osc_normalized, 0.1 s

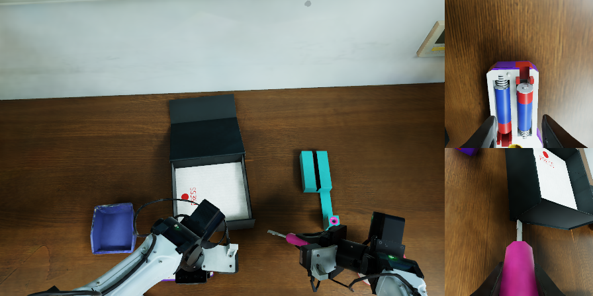R 258 -180 111, 43 73 -54, 81 -4 59, 21. L 224 55 62, -1 -10 -100, -100 2 1, 31. Camera 60 -7 941, 47 0 -88, -3 -100 -1

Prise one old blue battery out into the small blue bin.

[0.001, 0.000, 0.002, 0.000, 0.000, 0.000, 0.86, 0.000, 0.000, 0.000, 0.000, 0.000, 0.000, 0.42]
